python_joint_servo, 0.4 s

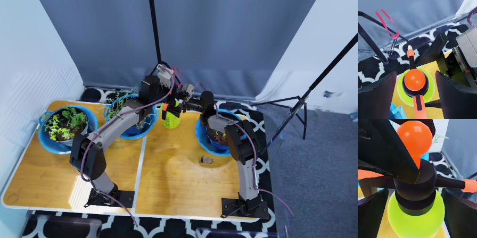R joints 27 126 82 49 -51 3, 451 69 192, 21 98 4, 98 -21 -1, 87. L joints -28 97 83 -7 0 0, 457 69 274, 82 -44 -36, -47 -88 0, 64. Camera -133 -6 993, 52 3 -85, 7 -100 1
right.servo_j([0.471, 2.206, 1.423, 0.852, -0.887, 0.060])
right.gripper.move(0.087)
left.servo_j([-0.484, 1.689, 1.442, -0.126, 0.007, -0.001])
left.gripper.move(0.064)

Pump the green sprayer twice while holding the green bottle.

right.servo_j([0.471, 2.206, 1.424, 0.852, -0.885, 0.060])
right.gripper.move(0.072)
left.servo_j([-0.484, 1.689, 1.442, -0.127, 0.007, -0.001])
left.gripper.move(0.045)
